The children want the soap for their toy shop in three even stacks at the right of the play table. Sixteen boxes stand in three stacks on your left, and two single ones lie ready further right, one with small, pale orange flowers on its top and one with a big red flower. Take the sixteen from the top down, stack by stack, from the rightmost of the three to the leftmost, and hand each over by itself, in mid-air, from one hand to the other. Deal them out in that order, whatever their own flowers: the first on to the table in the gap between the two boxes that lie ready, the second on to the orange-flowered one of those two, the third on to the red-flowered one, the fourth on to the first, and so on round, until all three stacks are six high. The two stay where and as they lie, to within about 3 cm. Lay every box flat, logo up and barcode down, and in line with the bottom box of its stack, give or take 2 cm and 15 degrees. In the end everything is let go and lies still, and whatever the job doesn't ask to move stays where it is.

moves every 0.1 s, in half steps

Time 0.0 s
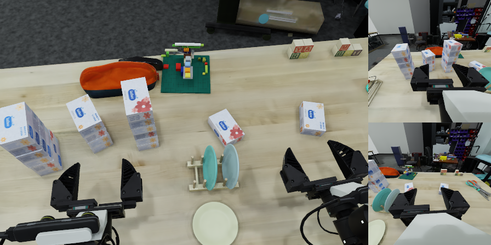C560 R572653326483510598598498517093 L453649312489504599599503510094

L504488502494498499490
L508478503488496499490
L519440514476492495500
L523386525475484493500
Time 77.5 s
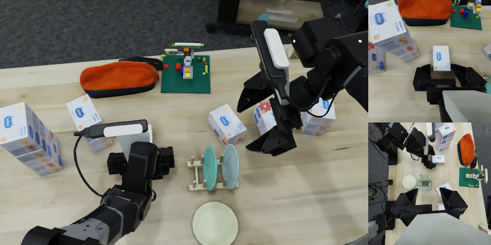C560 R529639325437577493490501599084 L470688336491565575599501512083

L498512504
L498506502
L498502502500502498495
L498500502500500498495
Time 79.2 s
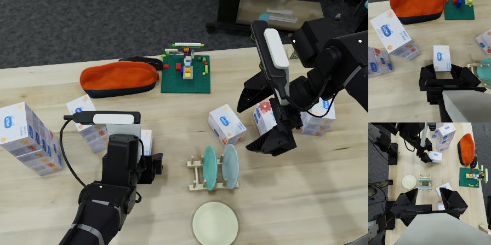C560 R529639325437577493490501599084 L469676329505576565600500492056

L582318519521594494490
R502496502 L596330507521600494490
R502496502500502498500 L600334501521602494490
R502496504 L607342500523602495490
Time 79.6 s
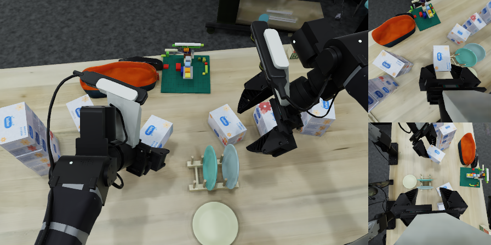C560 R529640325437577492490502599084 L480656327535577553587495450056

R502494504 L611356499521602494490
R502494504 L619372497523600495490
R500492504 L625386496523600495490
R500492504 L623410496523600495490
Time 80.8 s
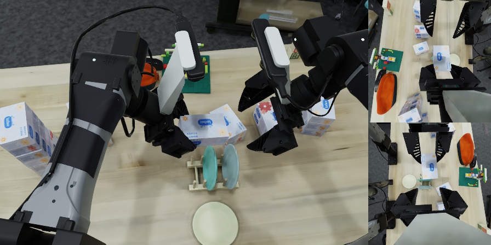C560 R529639325437578493490501600084 L506638326564577506515495401056

L528468501509508489490
L524474501507506491490
L514480504507504495490
L508490503
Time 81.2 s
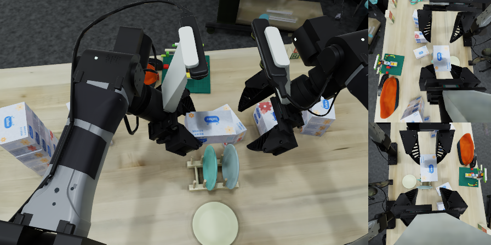C560 R529639325437578493490501600084 L509635326567574506512498401056

L502496502
hold
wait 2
R488504501
R476504499500496500500
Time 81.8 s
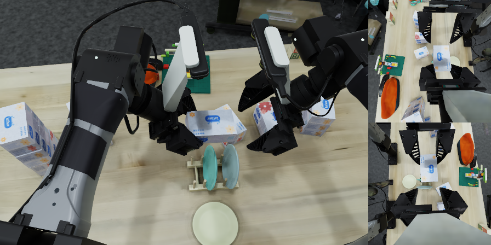C560 R529639325438578493490501600084 L509634326567574506511498401056

R456506497500494502500
R440506499502494502500
R440508499
R448508498
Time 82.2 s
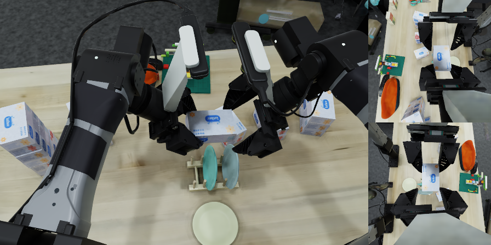C560 R520638323437577492486499599084 L509634326567574506511498401056

R464508502
R475506505
R485506508496502500494
R489506509498502500494
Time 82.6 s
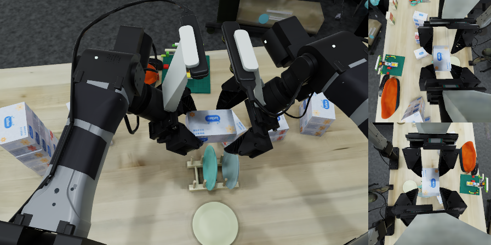C560 R517638323437577491487501599080 L509634326567574506511498401056

R491508507498500500491
R493508505500500500493
R493508505500500500466
R494508503500500500469
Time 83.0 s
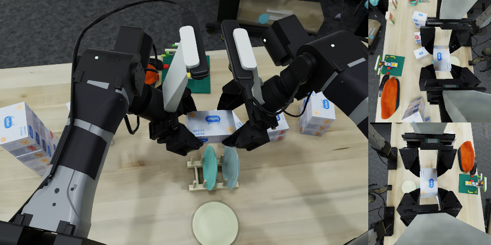C560 R517638325437578493488499599058 L509634325567574506511498401056

R494506497496498500484
R494506497496498500485
R494506497496498500486 L498500502500498500525
R496504496498500500487 L500500500500500500525
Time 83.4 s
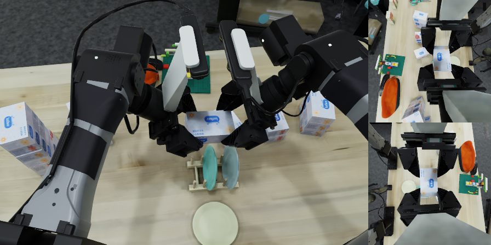C560 R516639325438578492487501599056 L509634326567574507511499401072

R498502496 L500498498500500498516
R502494498 L500500496
R510496499 L491498495
R518496500 L481496492
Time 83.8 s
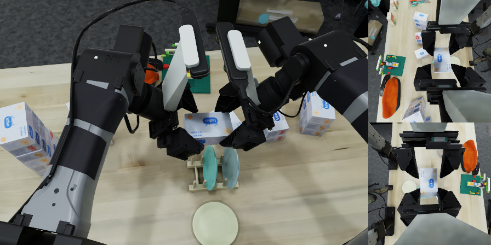C560 R515640324438578491487502599056 L509634326567574507511499401080

R532500506 L453492489498492500500
R547504507502502502490 L426486492500484500500
R556510517502516500490 L406488495502460498500
R554514518504526500490 L402494491502442496500
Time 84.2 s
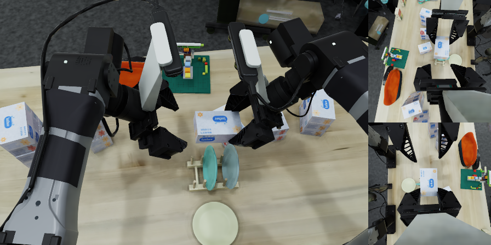C560 R522643327439579493493504600056 L497632327566573518523503403080

R548512522506536499490 L401508489497428494500
R549510526504546496490 L400520491489418493500
R549518530501554494490 L398536496483412492500
R548526534497558494490 L393548500481408492500
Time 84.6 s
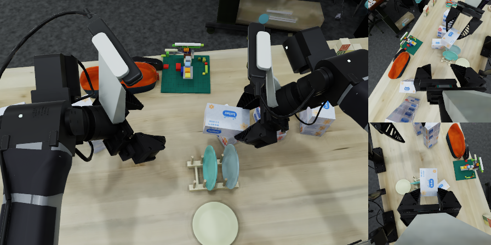C560 R527646332439579509514500599056 L482630328557567547558507419080

R546532535495560493490 L391554502481406490500
R544534537495560493490 L389560503481404490500
R544534539495562493490 L388564507483402490500
R546534541495562491490 L386568509485400490500
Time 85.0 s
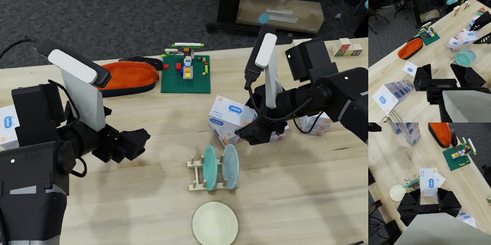C560 R531653339446581523541501591056 L467634331535564568587505451080

R546534541495564491490 L384574511485398490500
R546532541497564492490 L380576512487396490500
R546530541497564492490 L382580515489394493500
R546526539499562494490 L388582515489394495500
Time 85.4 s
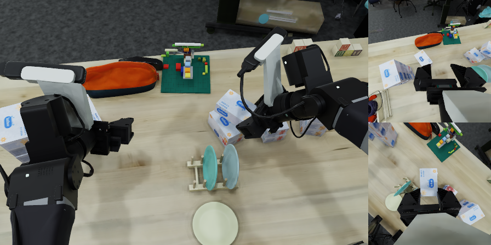C560 R536659346457583535566502575056 L452640336504563578600501495080

R542522535499562494490 L404578513490394497500
R541522529497562492490 L414580510490394497500
R536516522499552492490 L428574500492408499500
R532512522501544494490 L435558491494422503500
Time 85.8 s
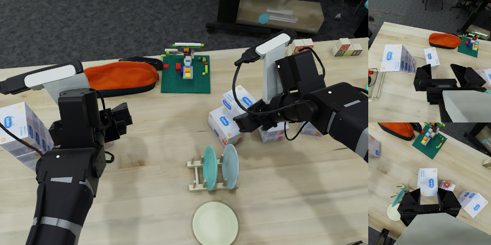C560 R540662350468585542582503557056 L445647340475565572594498534080

R528510515501530494490 L445540484495444506500
R523508511503520494490 L458528483497462506500
R517508508503512494490 L468518484497474506500
R515508506503508494490 L476518485495482506500
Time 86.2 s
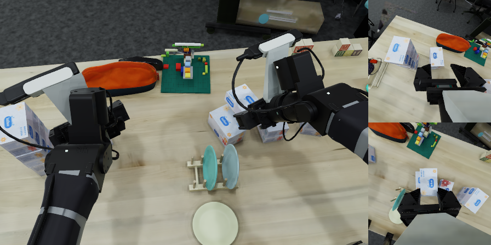C560 R541662351472585544587503549056 L442649340465565568588498548080

R515506506503506494490 L480520486495486506500
R513506506503504492490 L481520488493488505500
R511506505503504494490 L485520488493492505500
R508504503 L491520489494494503500
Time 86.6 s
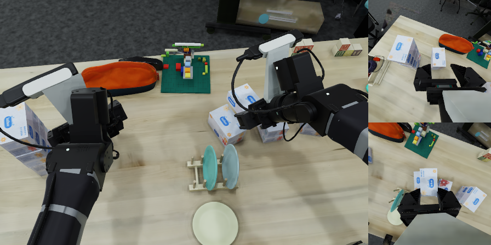C560 R542663351475585545588501548056 L440650339461564566586500552080

R506502503 L495516489
R502500500 L499512494
L500508496
L500504498
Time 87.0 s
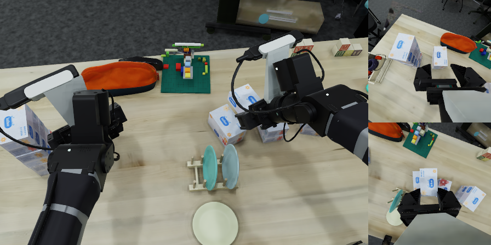C560 R543663351476586546588500547056 L439651338459565564585501553080

hold
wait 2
R482502496 L499512508500504500500
R465506490 L498524516
R447524484 L497542526
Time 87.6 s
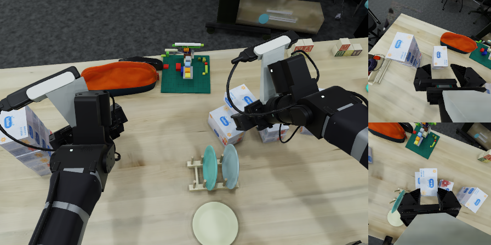C560 R539663351474585547587500549056 L439654339459565564585501553080

R442544481 L494554532500506498500
R461558486498506500490 L493552527498506498500
R483564490496508498490 L490546521498506500500
R502550496496508498490 L490528515
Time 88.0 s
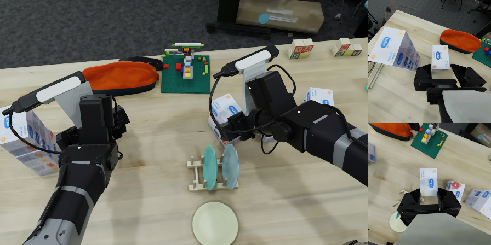C560 R531671348473584547587500549056 L439662343460565565586500552080

R506536501496506496490 L491516511
R504518500 L493506507
R502510502 L495500507
R502508500 L495498506
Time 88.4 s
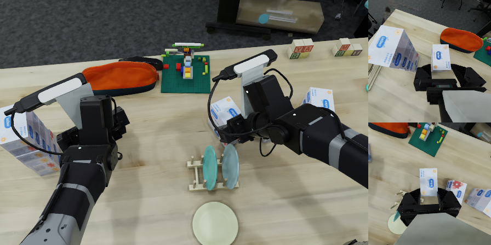C560 R532673348475585547588500548056 L438664344461565565586501551080

R502508500 L495498506
R502508500498502500535 L495498506500502500462
R502506500498502500535 L495498506500502500462
R502506500498502500521 L495496506500502500483
